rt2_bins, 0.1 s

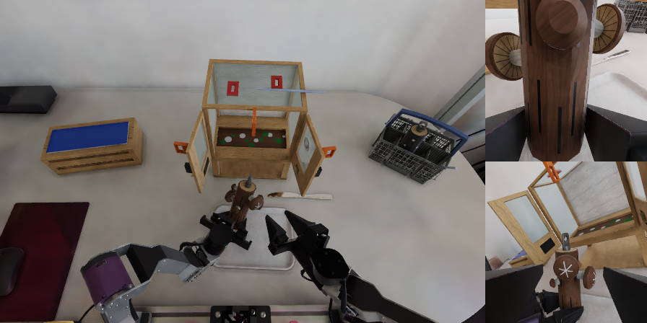R 235 -100 197, 85 49 -22, 34 -81 -48, 69. L 288 6 46, 75 -44 -50, -51 -86 0, 51. Camera 5 1 848, 52 -1 -85, -1 -100 1

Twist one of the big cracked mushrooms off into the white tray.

0 128 131 126 126 128 128 49 128 128 128 128 128 128 225
